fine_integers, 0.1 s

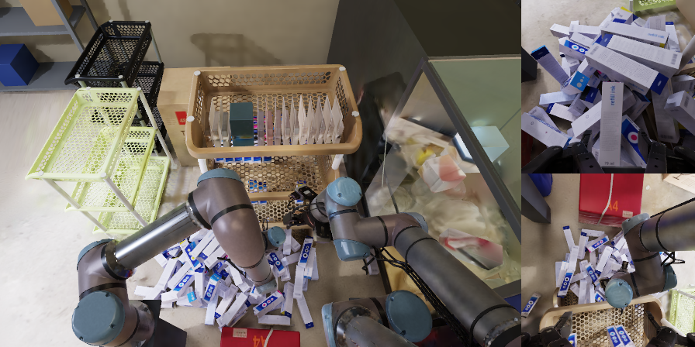R 284 -152 118, 12 25 -96, 0 97 25, 88. L 319 46 -317, 0 41 -91, 98 -20 -9, 61. Camera -114 -22 1028, 56 0 -83, -1 -100 -1
28418,-15243,11786,181,29977,3832,8751,31869,4587,-31682,-21772,-17388,-3810,6148

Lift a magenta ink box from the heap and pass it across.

28426,-15234,11808,178,29984,3827,8760,31489,5120,-32590,-21850,-16793,-3481,6150
